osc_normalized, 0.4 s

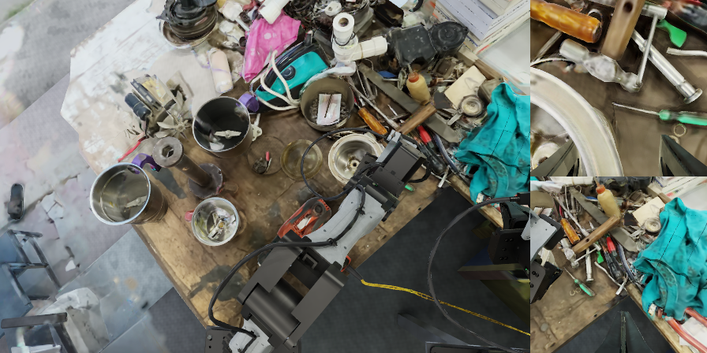R 281 -211 295, 77 9 -63, 11 -99 0, 0. L 403 -46 90, 51 -13 -85, -44 -89 -12, 49. Camera 165 67 937, 25 17 -95, 5 -99 -17

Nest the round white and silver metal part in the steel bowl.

[0.002, 0.000, 0.002, 0.000, -0.004, 0.000, 1.00, 0.005, -0.001, 0.001, 0.012, 0.000, 0.005, 0.87]
